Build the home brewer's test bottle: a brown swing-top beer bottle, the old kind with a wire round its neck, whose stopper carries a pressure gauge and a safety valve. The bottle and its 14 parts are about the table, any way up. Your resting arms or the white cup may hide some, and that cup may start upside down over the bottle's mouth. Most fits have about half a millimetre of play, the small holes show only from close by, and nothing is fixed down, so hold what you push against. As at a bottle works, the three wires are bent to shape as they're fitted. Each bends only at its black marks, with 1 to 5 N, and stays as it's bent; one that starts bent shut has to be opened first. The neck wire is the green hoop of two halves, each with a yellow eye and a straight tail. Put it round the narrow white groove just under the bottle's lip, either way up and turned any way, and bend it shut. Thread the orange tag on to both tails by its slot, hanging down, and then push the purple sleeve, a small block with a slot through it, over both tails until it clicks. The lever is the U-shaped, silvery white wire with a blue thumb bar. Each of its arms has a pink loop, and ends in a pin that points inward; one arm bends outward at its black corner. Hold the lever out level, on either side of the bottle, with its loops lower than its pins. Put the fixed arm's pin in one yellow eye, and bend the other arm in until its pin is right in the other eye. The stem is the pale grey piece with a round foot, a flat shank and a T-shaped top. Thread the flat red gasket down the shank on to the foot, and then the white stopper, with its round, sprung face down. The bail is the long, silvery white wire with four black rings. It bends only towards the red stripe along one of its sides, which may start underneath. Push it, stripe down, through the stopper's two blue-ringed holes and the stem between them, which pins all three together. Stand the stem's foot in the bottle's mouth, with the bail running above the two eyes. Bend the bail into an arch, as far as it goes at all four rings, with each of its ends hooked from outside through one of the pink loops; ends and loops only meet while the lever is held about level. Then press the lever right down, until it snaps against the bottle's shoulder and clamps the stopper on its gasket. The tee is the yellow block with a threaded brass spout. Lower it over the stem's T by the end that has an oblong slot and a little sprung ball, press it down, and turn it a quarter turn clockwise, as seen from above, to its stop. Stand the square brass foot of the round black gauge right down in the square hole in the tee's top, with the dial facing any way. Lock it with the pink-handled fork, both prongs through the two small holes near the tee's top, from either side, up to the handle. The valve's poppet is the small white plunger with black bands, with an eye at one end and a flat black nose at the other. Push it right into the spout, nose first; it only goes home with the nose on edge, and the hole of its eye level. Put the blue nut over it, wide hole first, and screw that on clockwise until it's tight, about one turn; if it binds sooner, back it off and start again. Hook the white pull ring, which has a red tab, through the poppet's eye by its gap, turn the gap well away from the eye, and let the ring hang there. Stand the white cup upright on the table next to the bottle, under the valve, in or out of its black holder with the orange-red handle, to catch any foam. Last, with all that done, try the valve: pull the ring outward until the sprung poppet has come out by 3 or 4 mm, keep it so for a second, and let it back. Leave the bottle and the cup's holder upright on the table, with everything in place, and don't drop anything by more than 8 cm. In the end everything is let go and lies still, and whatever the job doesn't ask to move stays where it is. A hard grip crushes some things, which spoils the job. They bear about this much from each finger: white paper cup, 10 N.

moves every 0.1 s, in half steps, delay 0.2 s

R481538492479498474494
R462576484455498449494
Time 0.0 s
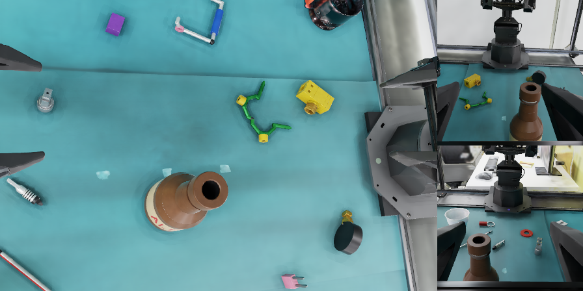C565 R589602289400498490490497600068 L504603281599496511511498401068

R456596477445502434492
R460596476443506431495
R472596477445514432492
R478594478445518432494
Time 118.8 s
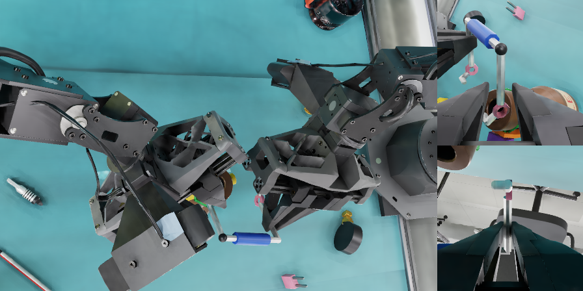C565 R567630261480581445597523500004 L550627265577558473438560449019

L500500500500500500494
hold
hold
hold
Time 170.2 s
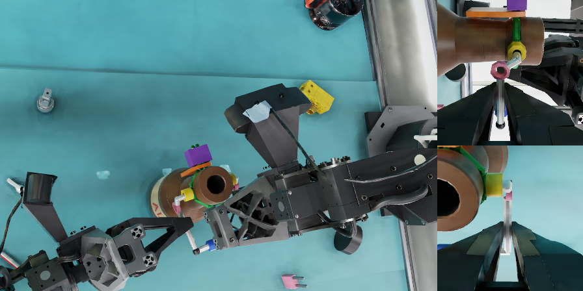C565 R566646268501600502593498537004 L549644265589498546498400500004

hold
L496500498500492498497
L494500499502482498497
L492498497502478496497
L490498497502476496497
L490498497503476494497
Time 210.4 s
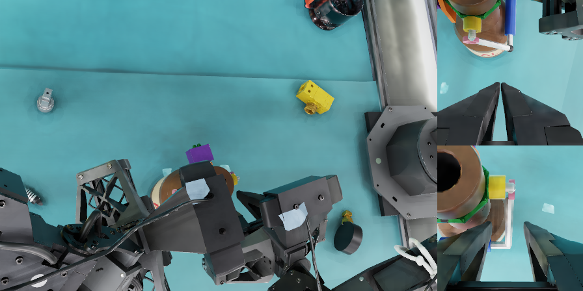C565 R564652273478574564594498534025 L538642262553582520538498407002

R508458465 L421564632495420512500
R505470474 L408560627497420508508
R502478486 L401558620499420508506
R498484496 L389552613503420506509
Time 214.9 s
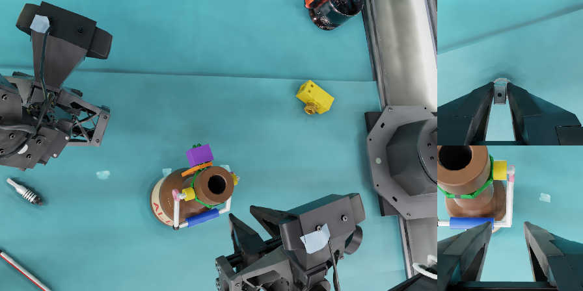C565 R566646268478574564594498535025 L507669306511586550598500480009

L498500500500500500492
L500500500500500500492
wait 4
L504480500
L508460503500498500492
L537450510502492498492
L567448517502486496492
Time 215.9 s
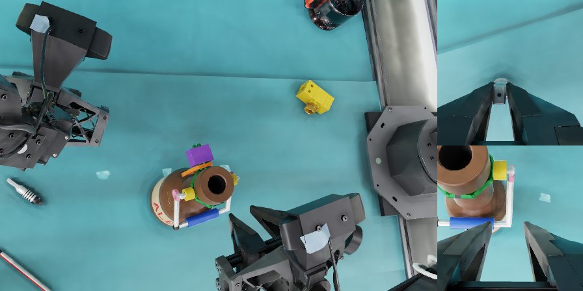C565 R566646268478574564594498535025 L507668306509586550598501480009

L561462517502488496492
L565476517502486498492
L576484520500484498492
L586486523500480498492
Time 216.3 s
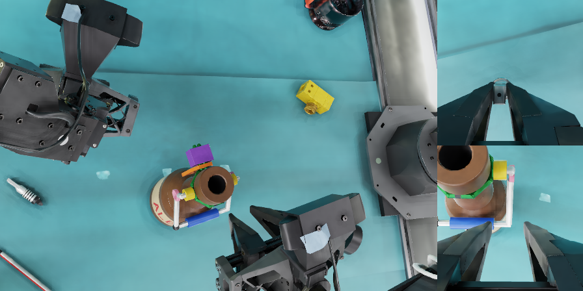C565 R566646268478574564594498535025 L514662308506586551599501487009

L565488517500486498492
L567492517500484498492
L571494518500482498492
L570496520502482498492
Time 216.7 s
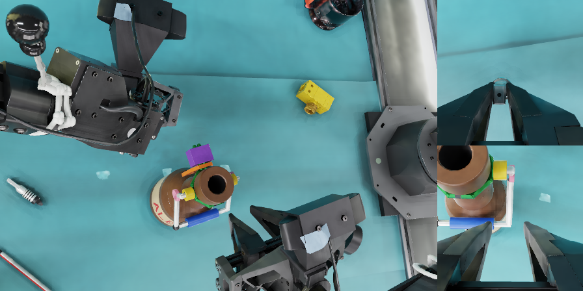C565 R566646268478574564594498535025 L526662311500586551600502496009

L553492516502488496492
L545492513500490496492
L541494510500490496492
L539492510500490496492
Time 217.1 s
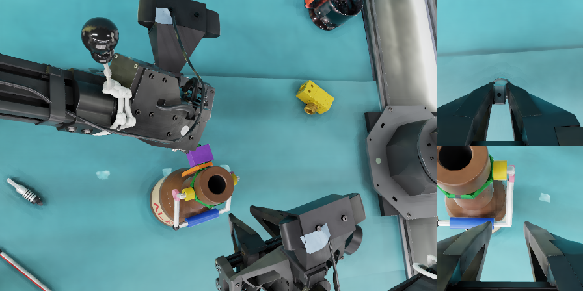C565 R566646268478574564594498535025 L536664313494586551600504505009

L533492510500492496492
L529490509501492494492
L527488509501494494492
L527486509501494494492
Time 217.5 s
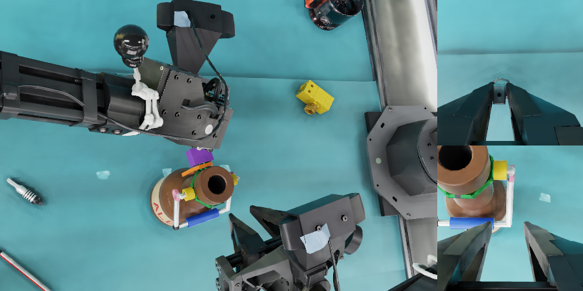C565 R566646268478574564594498535025 L540666314491586551599505510009

L525486509500494496492
L525486509500494496492
L519484508501496494492
L515482506501498494492
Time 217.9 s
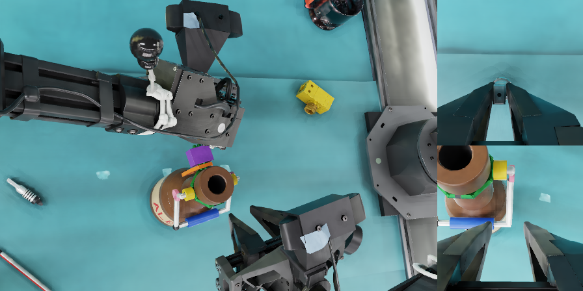C565 R566646268478574564594498535025 L543667315489586550599505513009

L513480505503498494492
L512480505
L510480505
L512480505
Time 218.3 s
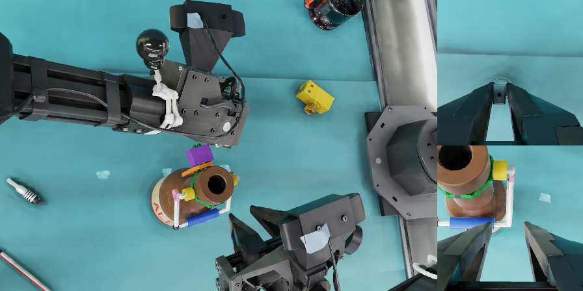C565 R566646268478574564594498535025 L544667315489586550599505514009

L510482503
L506486503
L504488502
L502490502
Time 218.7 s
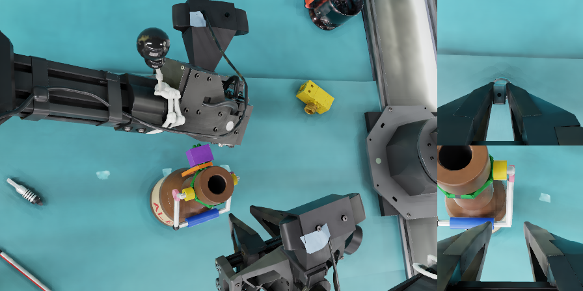C565 R566646268478574564594498535025 L545666316489586550599504514009

L500492500
L500492500
L500494500
L502494500
L500498500
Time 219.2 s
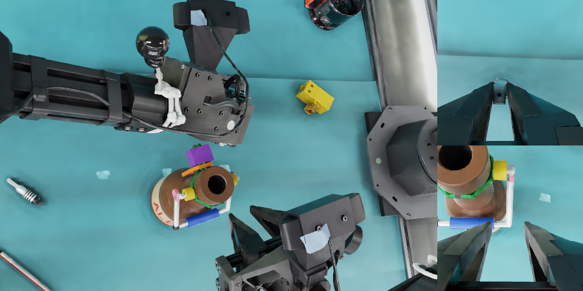C565 R566646268478574564594498535025 L545665316490586550599503514009

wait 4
L500508500
L500514502500502498492
L500518502
L496522500502502500492
L494524499
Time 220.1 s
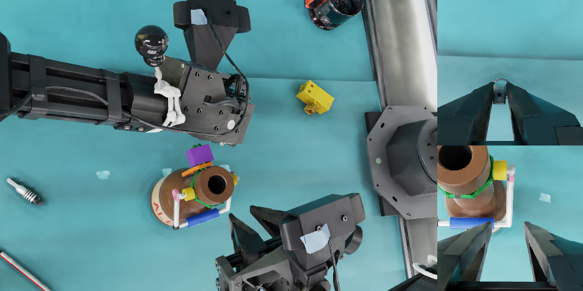C565 R566646268478574564594498535025 L546665316492586551599501514009

L492524497
L492526497
L492526495499502506492
L492524495499502506492
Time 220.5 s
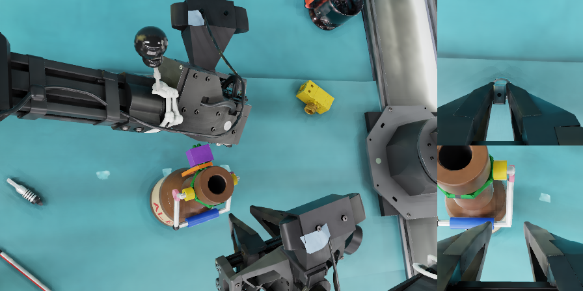C565 R566646268478574564594498535025 L546666317494585552599499514009

L490522495499502506492
L490524495499502506492
L490524495499500508492
L494520495
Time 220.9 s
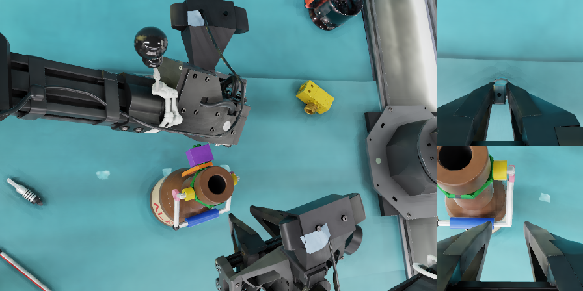C565 R566646268478574564594498535025 L546666317494585552599499514009

L494514497
L498506496
hold
L498504498
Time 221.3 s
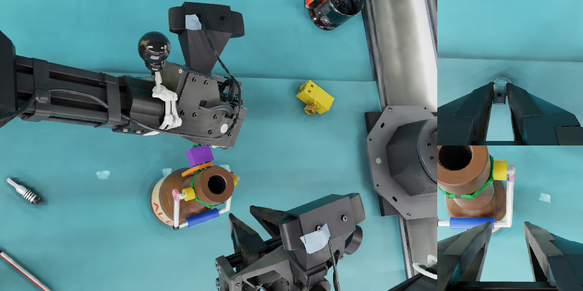C565 R566646268478574564594498535025 L545668317492585552599501514009

hold
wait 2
L500500498500502500514
L500500498500502498509
L500500498500500500506
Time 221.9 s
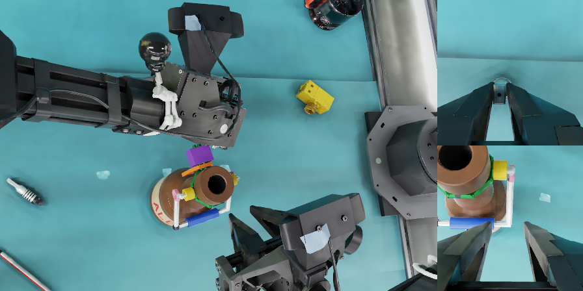C565 R566646268478574564594498535025 L545669317491585552599502514010

hold
L502496500
L504498500
L504498500
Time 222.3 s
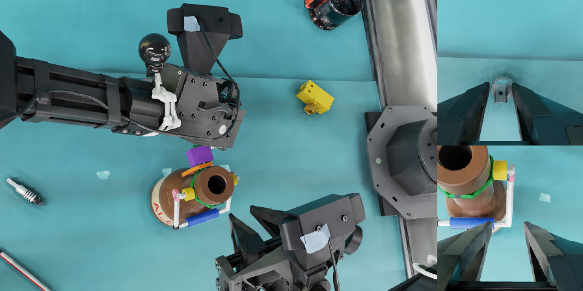C565 R566646268478574564594498535025 L544669316491585552599502514018

hold
hold
L504496500
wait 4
L501474488
L504446478
L504408478
L504378484
L489376489498500496500
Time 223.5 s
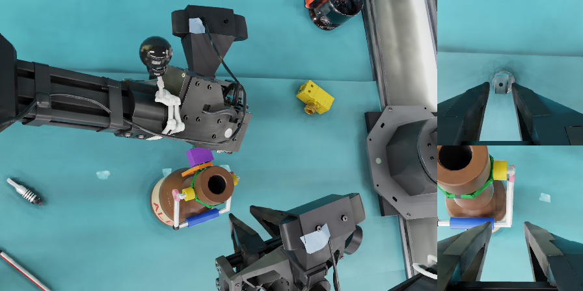C565 R566646268478574564594498535025 L545665314489585551599504514018

L471386491496500496500
L439402483490502495509
L414414477487504495509
L373440466482504496513
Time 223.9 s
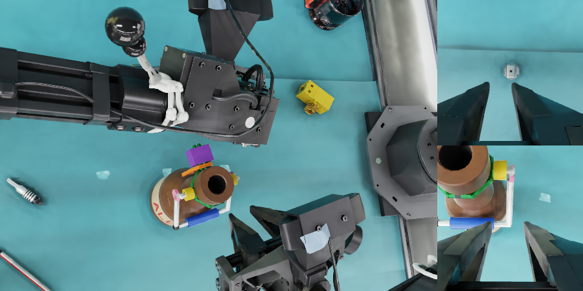C565 R566646268478574564594498535025 L541645311491586549599503513021

L345462461480502496509
L330492457480502496513
L326516457480502496509
L336544458480500498512
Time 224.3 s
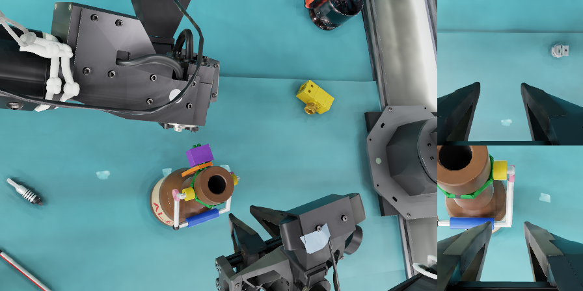C565 R566646268478574564594498535025 L521636304495591541599501510035

L345562461480500498509
L373576468484498500512
L396582475488498503508
L431586485492498503500
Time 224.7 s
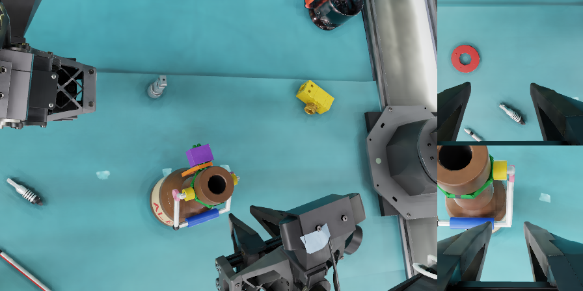C565 R566646268478574564594498535025 L491643296500595530600497509053

L455588491496498504500
L474606497498498504500
L484622500497498506500
L486590500497500508500
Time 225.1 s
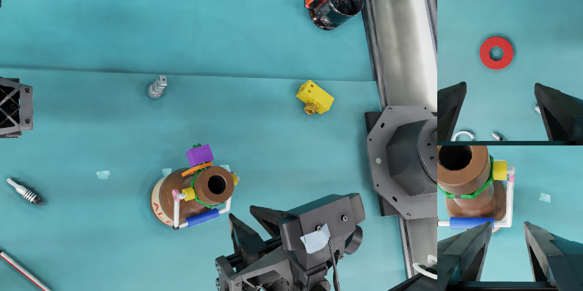C565 R566646268478574564594498535025 L484655293502596527599496509056

L484548502499498508500
L485522504499498506500
L486518502499498506500
L484516502499498508500
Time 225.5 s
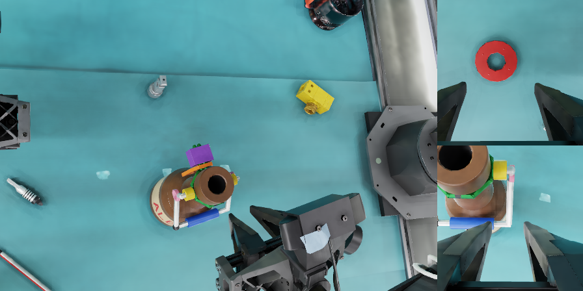C565 R566646268478574564594498535025 L484666293502596527599496509056

L482516502499498508500
L488512503499498506500
L494506501
L496504500
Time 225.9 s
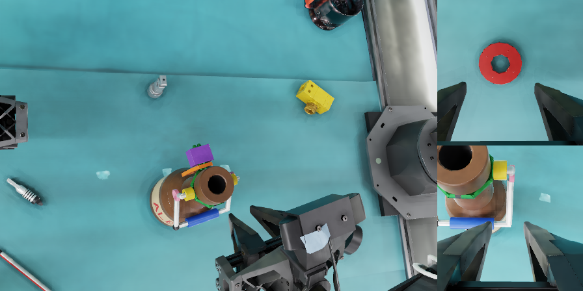C565 R566646268478574564594498535025 L483668293500596527600498510056

hold
hold
hold
hold
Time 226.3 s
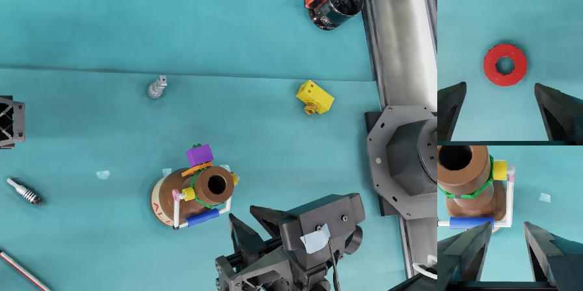C565 R566646268478574564594498535025 L482668294498596526600499510056

L502502500500496500500
L504504502500492500500
L506504503500492500500
L508504505502490498500
L510506505502492498500
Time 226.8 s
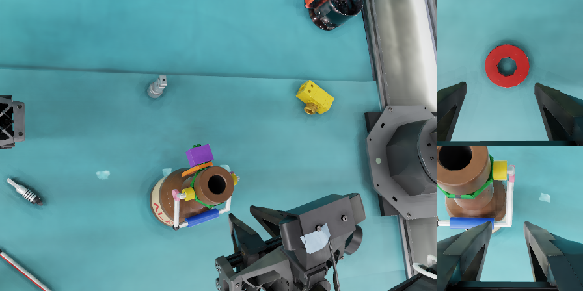C565 R566646268478574564594498535025 L481669294497596526599500513056

L510510505
L509514507
L507518509
L503520508
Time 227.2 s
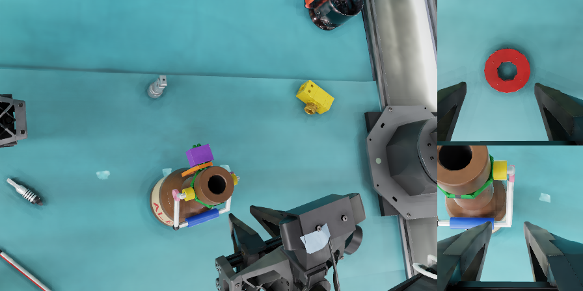C565 R566646268478574564594498535025 L482671294496596527599500516056

L501520506
L500514504
L500514504
L497514506
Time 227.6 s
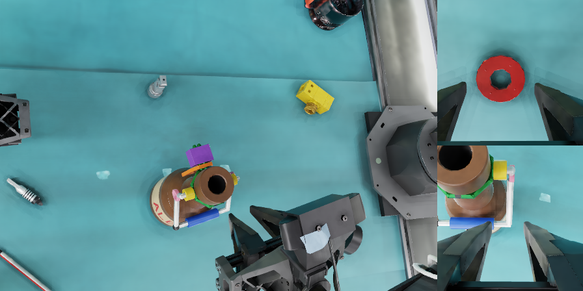C565 R566646268478574564594498535025 L483674295496596527599499516056

L496514504
L496510504
L498510502
L498508502
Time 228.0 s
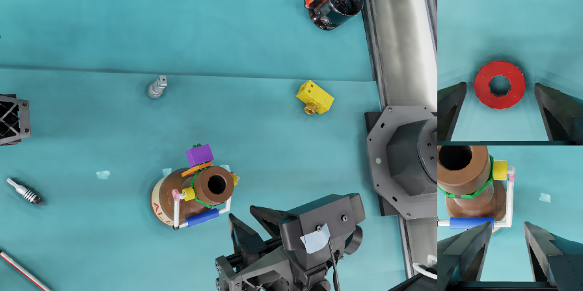C565 R566646268478574564594498535025 L483677296496596527599499516056

L498504502
L498504502
L498504502
L498504502
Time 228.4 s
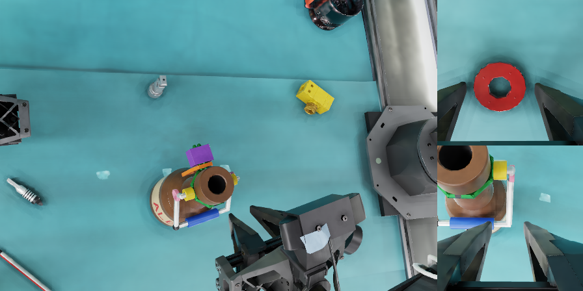C565 R566646268478574564594498535025 L483677296497596527599499517057

L498504502
L498504502
L498504502
L498504502
L498504502
L498504502
L498504502
L498504502
L498504502
L498504502498498500460
L498504502498498500460
L498498500498498500460
L496498500500498500460
L498498500500498500460
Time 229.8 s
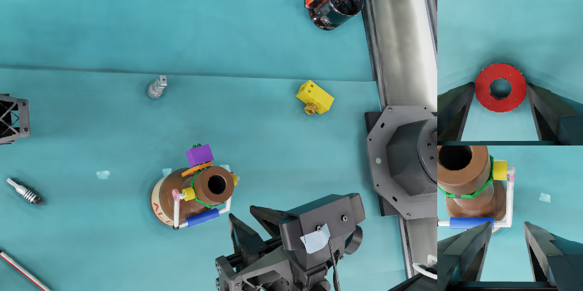C565 R566646268478574564594498535025 L482677296496596527599499517043

L498500498500500498460
hold
hold
hold
hold
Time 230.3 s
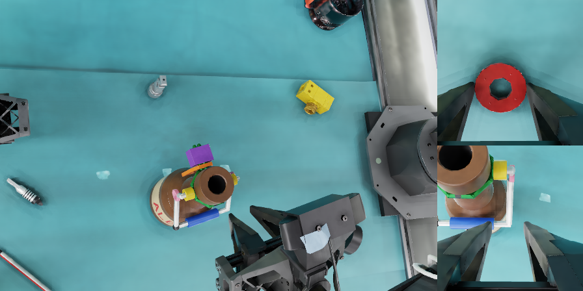C565 R566646268478574564594498535025 L482677296497596527599499517043

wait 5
R517530476482478484500 L504476500
R531558451463456466500 L508454501500504502490
R544568428448442464500 L543440509498520500490
R549562419441440467500 L577436512494534499490
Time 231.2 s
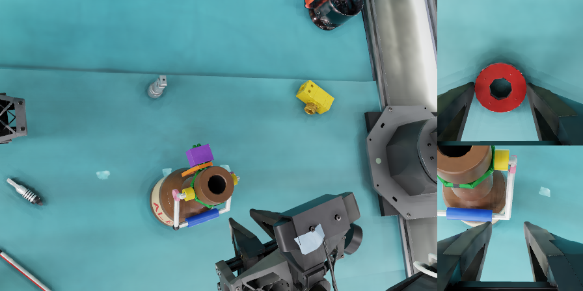C565 R568651264478581554588492547025 L481675296495596527599500517043

R550548411436440479500 L614438522492552499490
R546536406433440489500 L637442531492562499490
R538514406431442507500 L666442544494578497490
R530498407430448519500 L687440554494590495490
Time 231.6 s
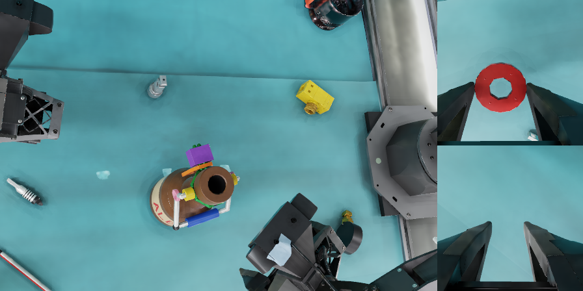C565 R575660250480596518564499577025 L494666298500597524599502490043

R512474429433458539500 L683444560499588492490
R496456447440468556500 L668450562501580488490
R471442505460490574500 L635462553503560488490
R458438554477508584500 L608472546503544488490
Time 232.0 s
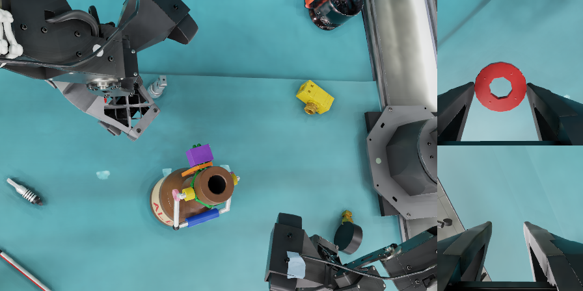C565 R580659234469590470529539588025 L523658305512598517578501437043

R461434598495522588500 L588500540503524490490
R471432622505528587500 L581522537503510490490
R487444639520534575500 L556514526503502492490
R498458651532540560500 L534494518503500492490
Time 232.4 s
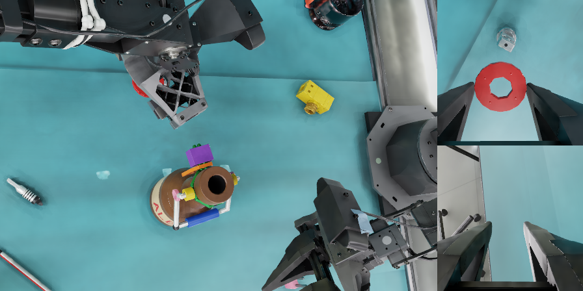C565 R575647243430560461503557582025 L540659312518597513559500419043

R513478658538548542500 L523478515503500492490
R525488662541550531500 L519476512503500492490
R533502656542550519500 L517476510503500492490
R536514649543550511500 L515476512503500492490
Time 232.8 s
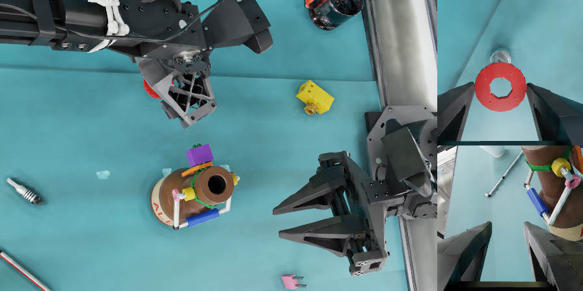C565 R575638267407534487502540592025 L544663313518597513559500419043

R534524632542546505505 L511480511503500494490
R531526622540542500505 L509484507
R521534601535536496500 L506488505
R513540586529530495500 L504492502
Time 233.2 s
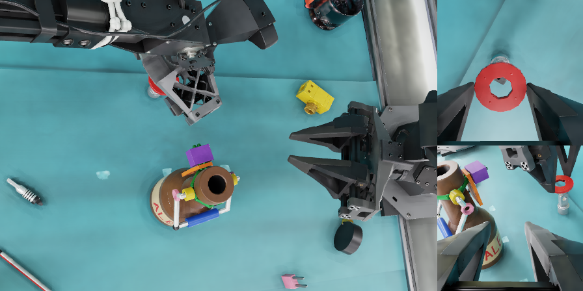C565 R580638291405524520525518595028 L545661314520597514559500419043

R497552562521520494500 L502492500
R487562545515514494500 L500494500
R465574530509508495500 L500494500
R444576520504504496500 L500494500
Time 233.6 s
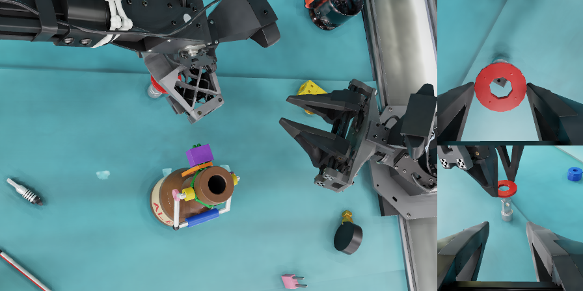C565 R580644303410521538539504592029 L546661315520597514559500419043

R428582514
R422588514
R418590513
R418590515
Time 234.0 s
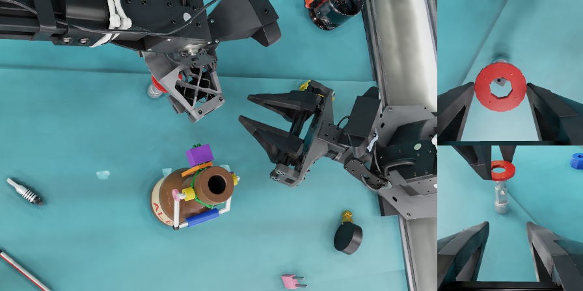C565 R570658306411523539541501591029 L546660315521597515559499419043

R450560513
R483530510
R499510508
R503506508
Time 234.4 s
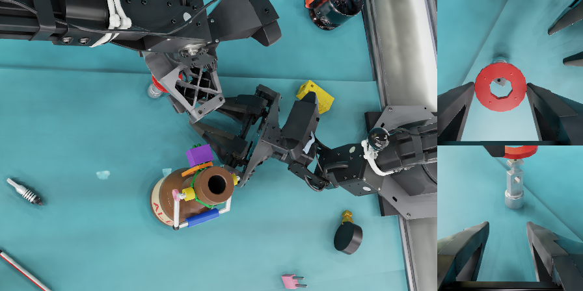C565 R557670307411523539540500591029 L546660315521597515559499419043

R505506509
R503502508
R504502504
R504502502
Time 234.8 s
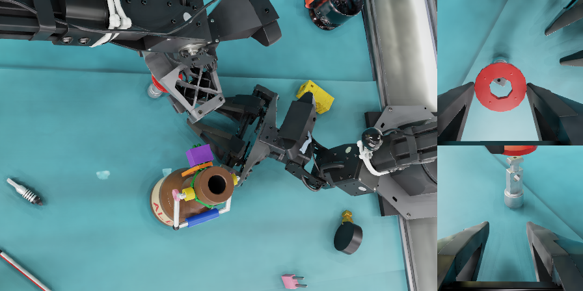C565 R557671308411522540541500591029 L546660315521597515559499419043

hold
hold
hold
L498506500
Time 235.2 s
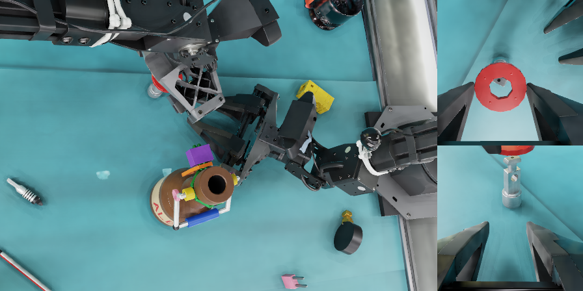C565 R557671308411522540541500591029 L546660315521597515559499419043

L498510502
L498514502500500498490
L498516504
L498512504
L498508504
L498508502
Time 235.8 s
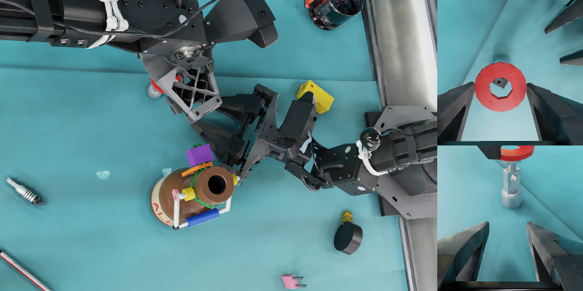C565 R558671308411522540542501591029 L546661315522596515559499419043

L498506502
L498506502
L498506502
L498506500
L500504500
L500504500
L500504502
L500504502
L500504500
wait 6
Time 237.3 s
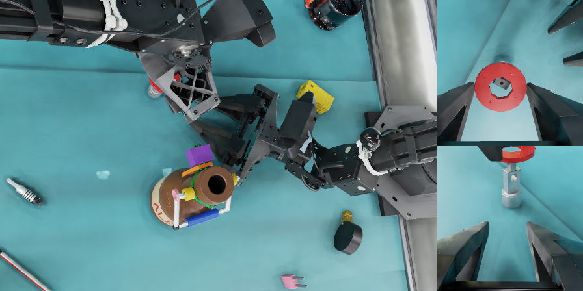C565 R558671308411522540542500591029 L545662315522596515559499419043

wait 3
L502500498
hold
hold
L502502498
L500504498
L502504498
L500506498
L500506498
L500506498
L498508498
